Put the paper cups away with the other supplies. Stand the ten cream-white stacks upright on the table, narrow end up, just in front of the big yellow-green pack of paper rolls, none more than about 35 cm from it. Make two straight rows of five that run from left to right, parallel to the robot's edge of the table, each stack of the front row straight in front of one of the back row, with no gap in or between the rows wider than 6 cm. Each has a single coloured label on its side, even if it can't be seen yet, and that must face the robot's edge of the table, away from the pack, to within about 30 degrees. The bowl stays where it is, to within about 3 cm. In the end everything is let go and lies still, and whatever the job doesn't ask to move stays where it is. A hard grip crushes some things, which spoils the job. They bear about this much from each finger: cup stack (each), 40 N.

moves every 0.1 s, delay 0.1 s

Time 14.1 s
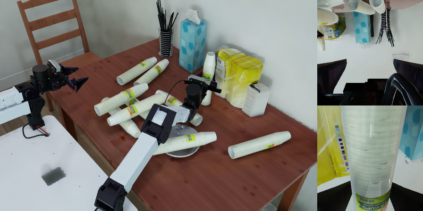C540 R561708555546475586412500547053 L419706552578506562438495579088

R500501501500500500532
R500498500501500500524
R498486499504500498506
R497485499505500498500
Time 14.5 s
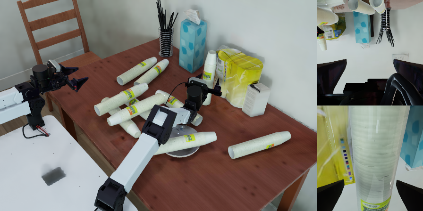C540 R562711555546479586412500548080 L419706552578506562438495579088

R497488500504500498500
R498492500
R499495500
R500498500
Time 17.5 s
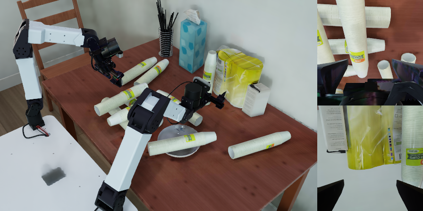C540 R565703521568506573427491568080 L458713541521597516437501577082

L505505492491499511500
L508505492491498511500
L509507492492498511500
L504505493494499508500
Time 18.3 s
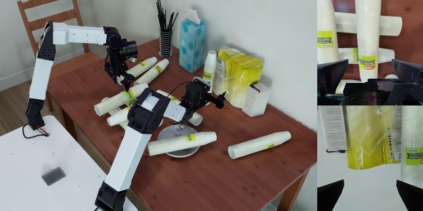C540 R565703521568506573427490568080 L462716538505600504435500576082

L502508497497500504500
L501507497497500504500
L500504497498499503500
L499502498
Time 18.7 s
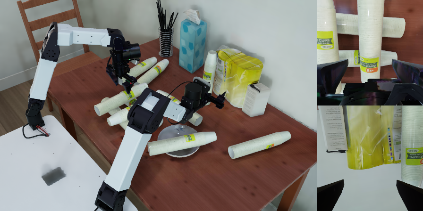C540 R565703521568506573427490568080 L463719537502600501434500576082

hold
hold
hold
hold
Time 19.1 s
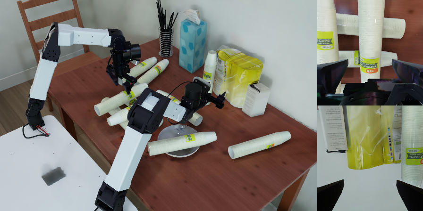C540 R565703521568506573427490568080 L463719537501600501434500575082

hold
hold
hold
L500511499
L500519499
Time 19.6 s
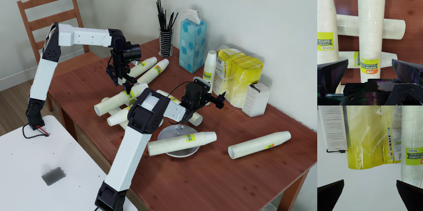C540 R565703521568506573427490568080 L462720537500600501434500575082

L501516499
L503514500500501499500
L502514500
L501514499
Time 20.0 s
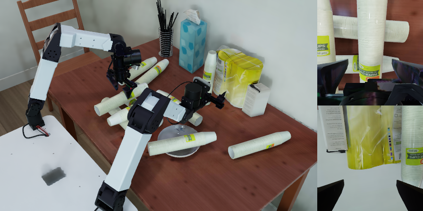C540 R565703521568506573427490568080 L462726536500600500434500575082

L501511500
L501508500
L501508500
L501509500
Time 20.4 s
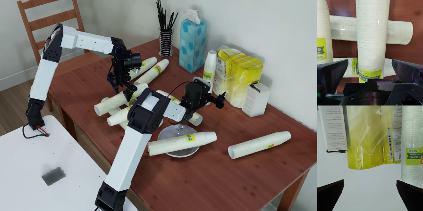C540 R565703521568506573427490568080 L463729536500600500434500575082

L500510500
L500509500
L500506500500501499460
L501503500500501499460
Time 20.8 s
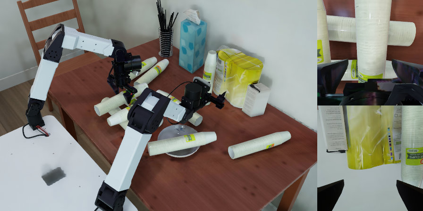C540 R565703521568506573427490568080 L462732536500600500434500576059

L501501500500501499460
L501500500500501499478
L500500500500501500480
L500500500500501500481
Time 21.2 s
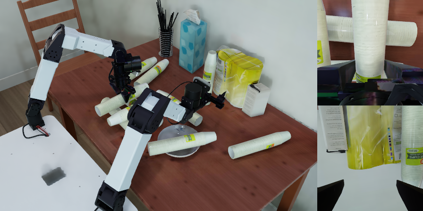C540 R565703521568506573427490568080 L463732536501600500435500576047

L500500500501500500481
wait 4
L500490500
L501480501
L508468504501501497490
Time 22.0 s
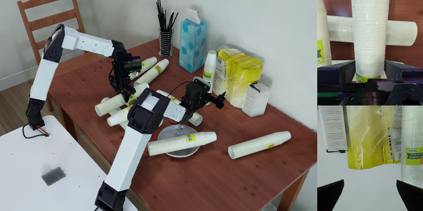C540 R565703521568506573427490568080 L463730536501600500435500576047

L513463507502502496490
L509476505501502497490
L501492503
L497501502
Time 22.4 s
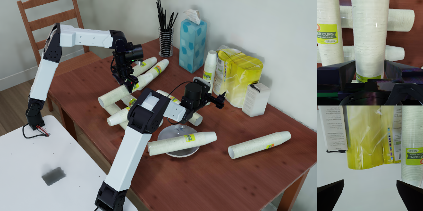C540 R565703521568506573427490568080 L467720537506600502436503577047

L499500502
hold
hold
hold
hold
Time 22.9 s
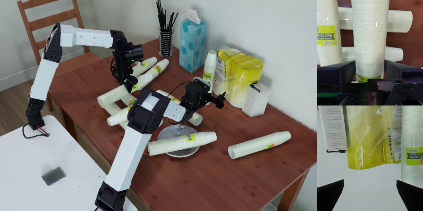C540 R565703521568506573427490568080 L467720538506600502436502577047

hold
L513502506500500501490
L527504512501501502490
L524505511
L521506512501503501490
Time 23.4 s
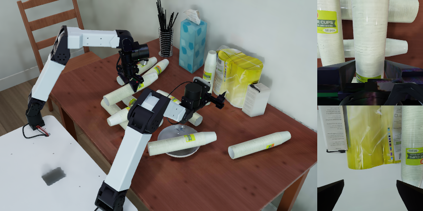C540 R565703521568506573427490568080 L475722541505600502437501578047

L525505515502503500490
L526507515502503499490
L525501515504504496490
L527495518505505493490
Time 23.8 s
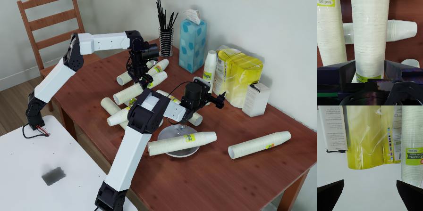C540 R565703521568506573427490568080 L485723546508600504440501580047

L527493519506505492490
L526486518507505489490
L527476517508505485490
L532467518510505481490
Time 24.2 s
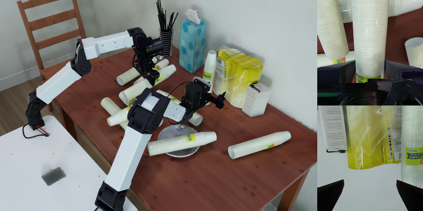C540 R565703521568506573427490568080 L497717554525596512447503584047

L533462518511505480490
L534463517512505479490
L535466517512505479490
L539473518511504479490
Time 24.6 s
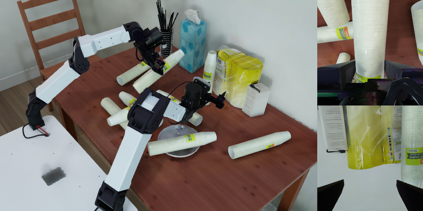C540 R565703521568506573427490568080 L507707559546587521452504588047

L541480518511504480490
L530488513508503486490
L532493512508503486490
L536499513508504485490
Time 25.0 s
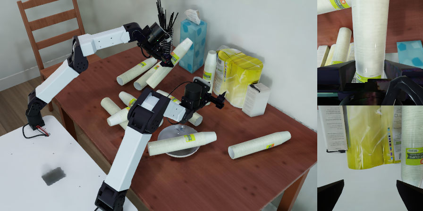C540 R565703521568506573427490568080 L520702565564572528458503591047

L534500512507503486490
L534501511507503485490
L538501510508504482490
L533501508506504484490
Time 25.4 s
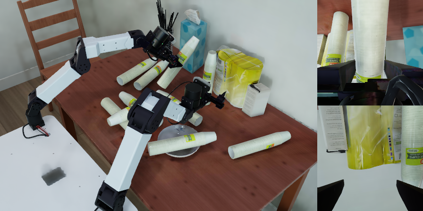C540 R565703521568506573427490568080 L531705569574560531461501592047

L532501506506505483490
L534499506507505480490
L535500504508506477490
L531500501508507476490
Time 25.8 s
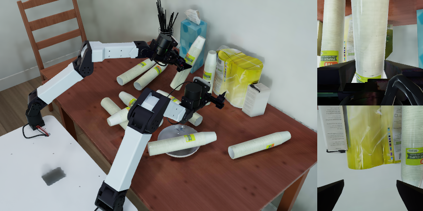C540 R565703521568506573427490568080 L542708571586542530466502594047

L524496498508507475490
L519494496508507475490
L513498494508506477490
L507502493507506481490
